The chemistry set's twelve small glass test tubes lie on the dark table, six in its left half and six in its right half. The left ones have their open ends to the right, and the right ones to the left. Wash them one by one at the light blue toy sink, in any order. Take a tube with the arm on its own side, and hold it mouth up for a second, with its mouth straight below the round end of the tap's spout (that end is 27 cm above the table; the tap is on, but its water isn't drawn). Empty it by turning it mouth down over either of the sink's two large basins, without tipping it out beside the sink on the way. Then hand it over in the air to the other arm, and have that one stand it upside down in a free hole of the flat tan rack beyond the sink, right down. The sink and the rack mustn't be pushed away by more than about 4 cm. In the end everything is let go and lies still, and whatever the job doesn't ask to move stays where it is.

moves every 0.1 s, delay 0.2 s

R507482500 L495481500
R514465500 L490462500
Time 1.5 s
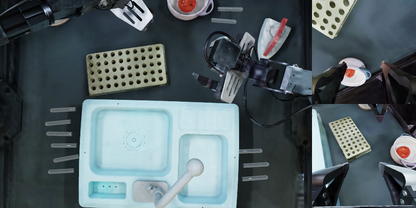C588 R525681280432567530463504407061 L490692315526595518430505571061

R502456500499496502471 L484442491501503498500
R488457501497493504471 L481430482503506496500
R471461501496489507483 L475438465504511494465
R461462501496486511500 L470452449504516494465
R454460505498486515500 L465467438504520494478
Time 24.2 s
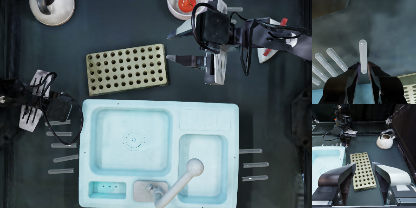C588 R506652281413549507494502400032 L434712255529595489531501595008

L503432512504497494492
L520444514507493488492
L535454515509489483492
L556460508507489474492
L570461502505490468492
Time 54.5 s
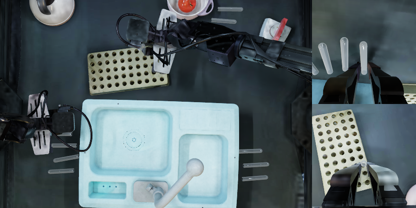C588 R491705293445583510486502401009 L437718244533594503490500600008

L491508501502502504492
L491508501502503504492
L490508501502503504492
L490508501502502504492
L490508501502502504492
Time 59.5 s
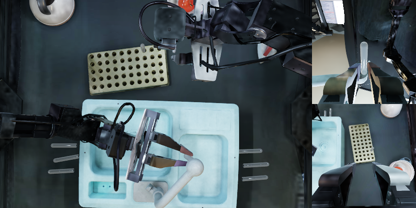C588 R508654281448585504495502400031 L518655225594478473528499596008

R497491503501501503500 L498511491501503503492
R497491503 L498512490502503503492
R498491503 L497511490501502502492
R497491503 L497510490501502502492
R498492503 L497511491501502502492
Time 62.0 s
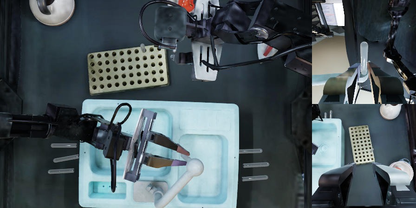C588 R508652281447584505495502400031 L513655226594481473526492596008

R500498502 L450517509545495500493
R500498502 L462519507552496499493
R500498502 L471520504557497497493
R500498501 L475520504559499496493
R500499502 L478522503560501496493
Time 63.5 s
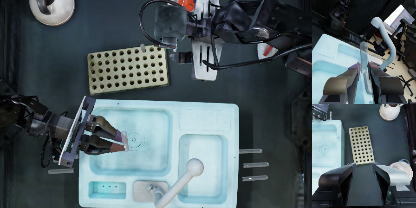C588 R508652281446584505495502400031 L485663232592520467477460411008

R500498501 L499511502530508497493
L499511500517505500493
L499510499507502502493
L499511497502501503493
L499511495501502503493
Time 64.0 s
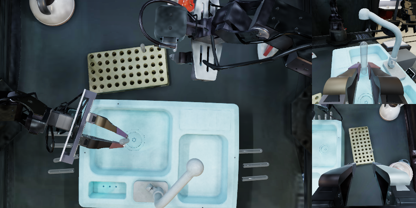C588 R508652281446584505495502400031 L485663235591526469468500405008

L499511495501502503493
L499511495501502503493
L498511513501497504493
L497511531501493505493
L499512551501488506493
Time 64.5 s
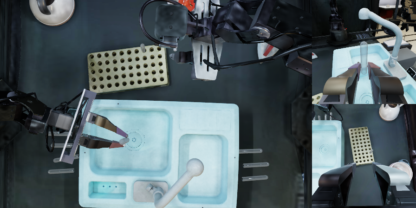C588 R508651282446584505495502400031 L485663235592527470468501405008

L502513560501486507493
L510513562501486506493
L517513562501487505493
R490499500 L521515562500488504493
R481497501500500499500 L522516563499489504493
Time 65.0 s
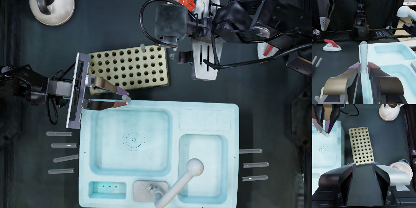C588 R508651282446584505495502400031 L488663262595530491490502401008

R475502501 L516516548499492504493
R473506498500499497500 L511516534499495503493
R474508497500498497500 L506515515499498503493
R477510496500498498500 L503513503499500503493
R483510497 L502512498499501503493
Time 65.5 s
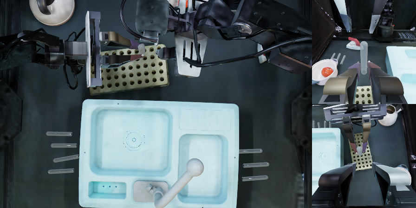C588 R498650283446584506493502400031 L494665284595531504503501400008

R487508497 L501513497499501503493
R493506497500499498494 L501513496499501503493
R496505497500499498494 L501513496499501503493
R498505497 L501513496499501503493
R499505497 L501513497499501503493
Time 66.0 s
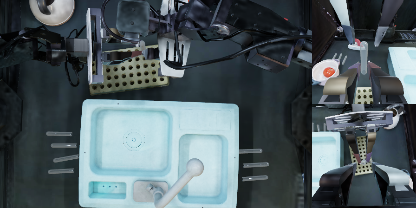C588 R494651283446584505494502400027 L494664284595531504504501400008

R499505497 L501513496499501503493
R499505497 L501514496499501503493
R499507496500499499474 L501513496499501503493
R499506497500499499474 L501513495499501503493
R499505497500499499487 L500512495499502503493
R499505496499499499491 L500514496499501504493
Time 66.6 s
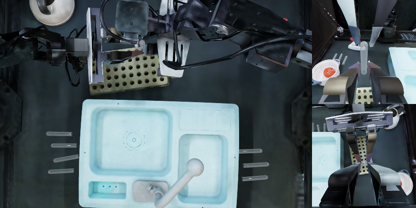C588 R493651283446584506494503400009 L494664284595531504504502400008

R500505497499499499491 L500514496499501504493
R500505497500499499492 L500513496499501503493
R499504497 L501513496499501503493
R500505497 L501513495499501503493
R500505497 L500512496499501503493
R500505496 L500513495499501503493
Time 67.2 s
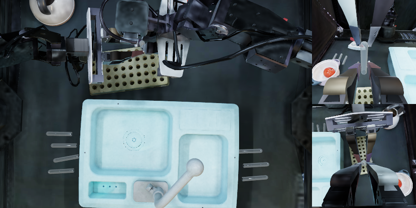C588 R493651283446584506494503400009 L494664284595531504504502400008

R499505496 L500513496499501503493
R500505496 L500513496499501503493
R500505496 L500513496498501503493
R499504496 L500513495499501503493
R499505496 L501513495499501503493
R500505496 L500513495499501503493
R499504496 L500513495498501503493
R499504496 L500513495498501503493
R499504496 L500514495499502503493
R499504496 L500514495499502503493
R499504496 L500513495498501503493
R499504496 L501513495498501503493
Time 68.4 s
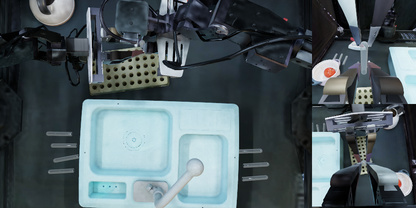C588 R493651283446584506494503400009 L494664284595531504504502400008

R499504496 L501513494499501504493
R499504496 L500513495499501504493
R500504497 L500512495499501503493
R500503496 L501511495499502502493
R500502497 L501511495499502502493
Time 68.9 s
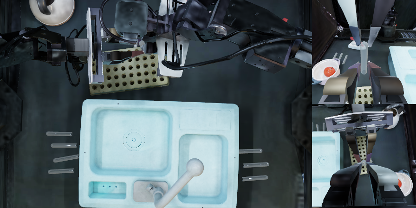C588 R493651283447584506494503400009 L494665284595532504504502400008

R500502497 L501511495498501502493
R500502497 L501511495498501503493
R500502497 L500511495498501503493
R500502497 L501510495
R500502498 L501510495
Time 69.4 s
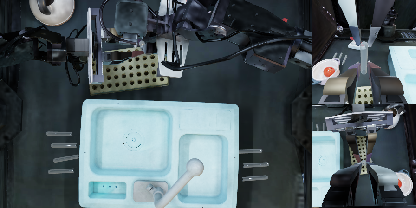C588 R493652283447584506494503400009 L494665284595532504503502400008

R500500498 L501510496
R500500498 L501510496499501502518
R500500498 L501510496499501502518
L501510496499501502513
R502500504 L501510495
R502500504 L501511495
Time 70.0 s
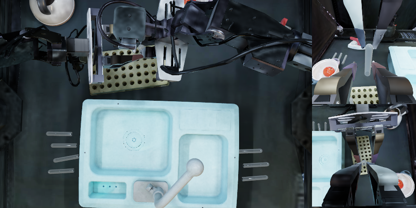C588 R493652281447585505495503400009 L494665284595532504503501400025

R502500504 L501511495
R502499504 L500511496
R502499504 L489507495499501503500
R502499504 L477502495499501503500
R502499505 L468499498493495502500
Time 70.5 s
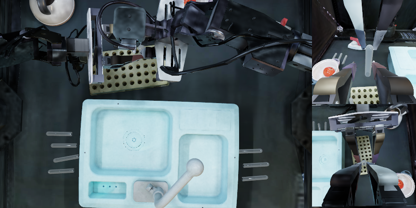C588 R493652281447585504495502400009 L494664284595531504503502400025

R502498504 L466500502487489502500
R502499504 L470504506475479501500
R502498503 L473508510466471500500
R502499504 L473515509458465499500
R501497503 L473520506454464498500
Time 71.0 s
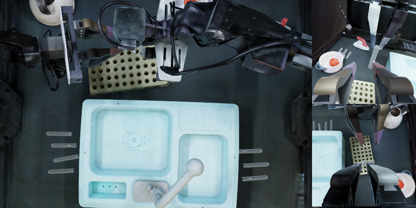C588 R493652281447585504495502400009 L481658288593531520528475407025

R501498504 L468529501452463497500
R501497504 L464533499453463497500
R501498503 L460539491453463497500
R501498504 L457544486452463498500
R497516496499499492492 L458545474453465499500
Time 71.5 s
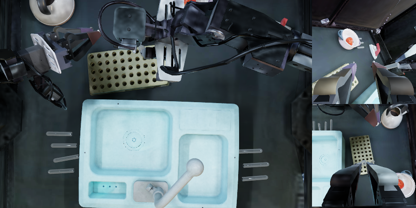C588 R493652281447585504495502400009 L467662291577545544559423476025

R492534488498498485492 L459546464452466499500
R489552480499497479492 L465543445452471500500
R488559474500496476492 L469539433453474501500
R492558477501497480492 L467535423455477505500
R496554483501498486492 L464531421458479508500
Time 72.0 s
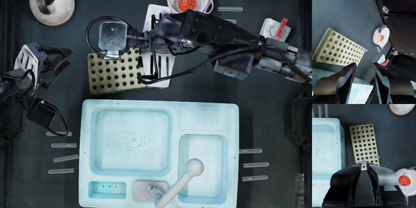C588 R490670276469595501498500400009 L451674274561571536540433563025

R498547493501499496492 L455528425463479512500
R501544499 L449525431467480516500
R502534501501500503492 L447527445475482518500
R502525502 L449528457481484519500
R501512502 L469533476491491515500
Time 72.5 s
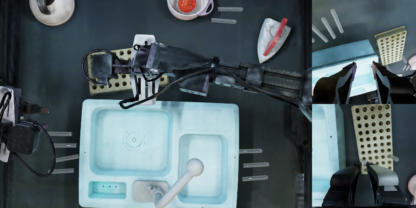C588 R490692271479598501500501400009 L433681242545589504511489599025

R500504502 L488537491498497510500
L499535500502500506500
L501532504504501505500
R501499502 L498523504504501505500
R501499502 L496516504504502505500
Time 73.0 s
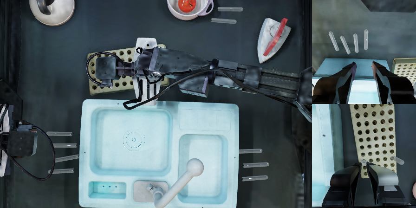C588 R489696271478597501500501400009 L428691235536593497503503600025

L495513504504502504500
R500498501 L495512504505501504500
R500498501 L495512504505501504500
R500498501 L495512504505502504500
L495512504504502505500
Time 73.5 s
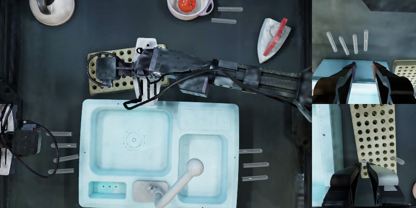C588 R490696271478597501500501400009 L428692235536593497502503600025

L494512504504503505500
L495511504504502505500
L495511504504502504500
L495511504505502504500
L495511504505502504500
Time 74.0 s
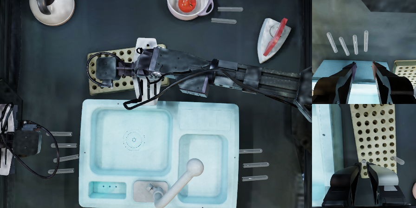C588 R490696271478597501500501400009 L428693235536593497502503600025

L495511504504502504500
L495511504504502504500
L495511503504502504500
L495511504504502504500
L495511503504502504500
L495511504504502504500
L495511504504502504500
L495511504504502504500
L495511504504502504500
L494511504505502504500
L495511504504502504500
L494511504504502504500
L494511504504502504500
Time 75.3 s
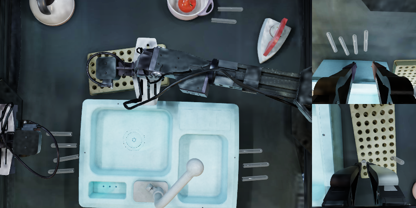C588 R490696271478597501500501400009 L428692235536593497502502600025

R501502500 L498526504505502506500
R500505500 L502540505506503506500
R500506500500500502492 L504549506506503507500
R500507500 L504550507506503507500
R501509500 L503550507506503507500
R501509501 L498536506505503506500
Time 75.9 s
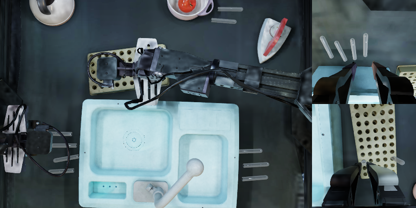C588 R490696271476597502500502400009 L432704235533594498503501600025

R501509500500500501492 L496530505504503505500
R501510501 L495530506504503505500
R501507501500500504492 L495529506504502505500
R501504500500500507492 L493526505504503505500
R503502500500501512492 L491521505503503505500
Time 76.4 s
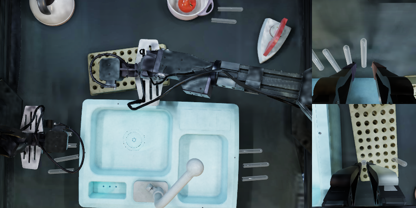C588 R490699271474596502501502400009 L435714235531595500504499600025

R503500500500501515492 L491518505503502505500
R505501500500500516492 L490517505503502505500
R505502501500501517492 L490516504503502505500
R505504501499501515492 L489516505503502505500
R504504501499502513492 L489514505503502504500
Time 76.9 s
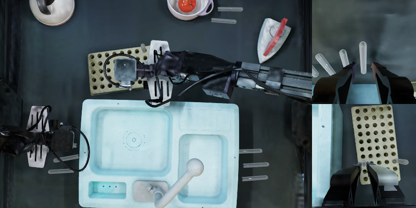C588 R492699271454589502501503400009 L436718235531595500505498600025

R502505501499502507492 L488513505503502504500
R501506500499502503492 L487512505503502505500
R500505500 L486512505503502506475
R500504500 L485512505503502506475
R500504500 L485512504503502506488
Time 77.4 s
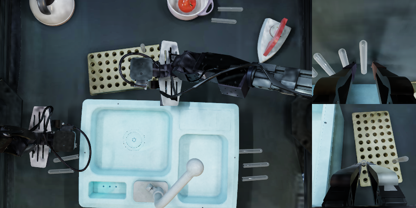C588 R493700271444583502500502400009 L437719236532595500505498600013

R500503501 L484512504503503506492
R500503500 L485511504503503506492
R500503500 L485511504503502506492
R500503500 L487510503502502505492
R500504500 L489508501502502504492
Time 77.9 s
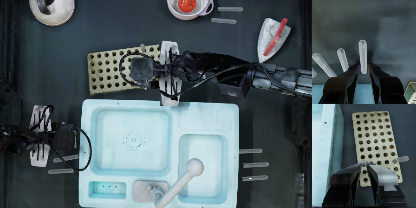C588 R493700271444583502500502400009 L437719236532595500505499600009

R499503500 L492506500501501503492
R499503500 L494505500501501502492
R500504499 L494505500
R500504499 L493506500502502503492
R499503500 L493506500502503503492
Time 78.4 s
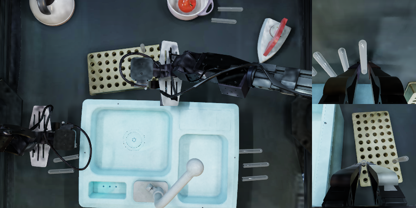C588 R493700271443582502500502400009 L438719235532595499503500600009

R500504500 L493506501502503503492
R500504500 L492507501502502503492
R500504499 L492507501502503503492
R500504499 L492507500502503503492
R500504500 L492507501502503503492
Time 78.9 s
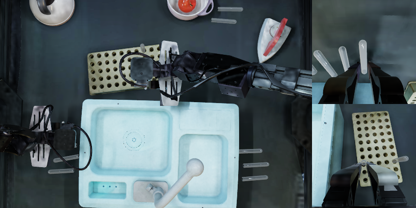C588 R493700271443582502500502400009 L438718235532595499503500600009

R500504500 L492507501502503503492
R500504500 L492507501502503503492
R499503500 L492507501503503503492
R500504500 L492507501503503503492
R500504500 L491507502502503504492
R500504500 L491507501502503504492
R500504500 L492507501502502503492
R500504500 L492507502502502503492
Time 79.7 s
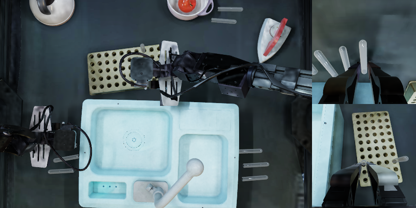C588 R493700271443582502500502400009 L438718235532595499504500600009

R500504499 L492507502503502503492
R500504500 L491507502503502503492
R500504500 L491507501503503503492
R500504500 L491508501502503504492
R500504500 L492507501502503504492
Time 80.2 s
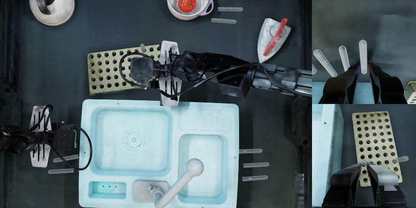C588 R493700271443582502500502400009 L438718235533594499502500600009

R500503500 L491507502502503504492
R500502499 L492507502502503503492
L492507502502502503492
L492507502503502503492
R500502501 L492508503503502503492
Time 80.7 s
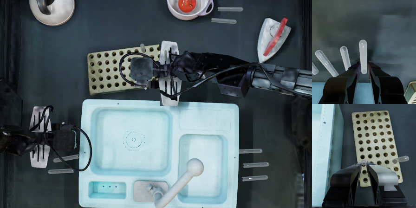C588 R493700271443582502500502400009 L438718235533595499504500600008

L492507502503503503492
L491508502502503504492
L491508502502503504492
L491507501502502504492
R501502500 L492507502502502503492
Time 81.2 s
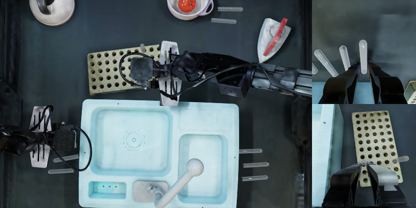C588 R493700271443582502500502400009 L438718235533595499504500600008

L492507502502502503492
R500504499 L489494502503502503492
R501507499 L486479503503502503492
R502507500 L487458502503502503492
R503509499 L489443499503502503492
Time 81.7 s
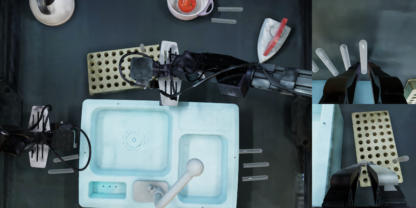C588 R493700271443582502499502400009 L437714236533594500503499600008

R504509499 L492438496501503501492
R505509499 L495439494499505499492
R506509498500499497514 L514452490496507491492
R505508499500499498511 L533463485494509484492
R505508498500499498507 L556469486494509474492
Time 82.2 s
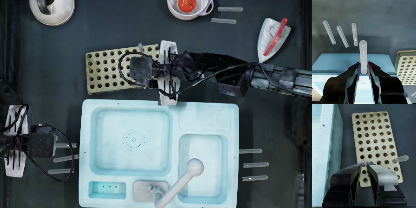C588 R492701272442581502499502400011 L438686233539592495507503600008

R503502499 L570471488494508468492
R503501499 L573469497496505464492
R502500500 L572466505499502463492
R503493500 L562471511501499464492
R505486500 L552479513502498467492
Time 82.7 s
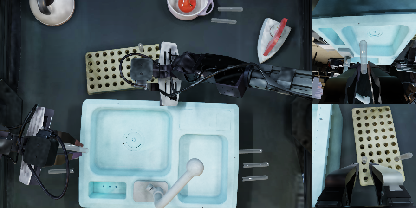C588 R493703271444583502500502400019 L467666230579558482518506598008

R507474499 L536494509502499472493
R508462500 L526506504501500476492
R511447502 L514513498499502478492
R512436504 L505515494499504479492
R513421510501501502513 L505514489498506482492
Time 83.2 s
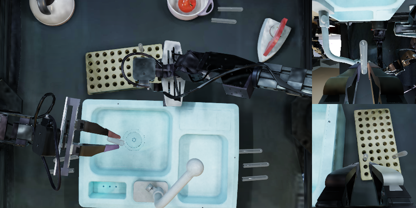C588 R497694271445584501500501400019 L484657234598514484516499599008

R515414515501502501513 L509513487497507484492
R518418521501503501508 L527514483497508488492
R519425525501504500500 L543515480497508490492
R517439523501504500500 L557518477498508493492
R515451517501503501500 L563522475499508495492
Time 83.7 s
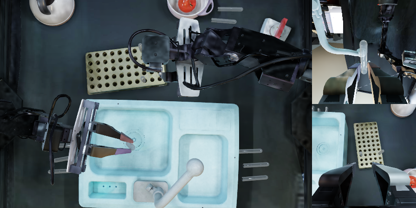C588 R504664277446584502498501400031 L493657230596485477523499597008

R509469509 L553518478500506498492
R504482503 L541510481500504500492
R501488501 L527506484500503502492
R500490500 L518506484501503502493
R500490500 L509510486501503503492
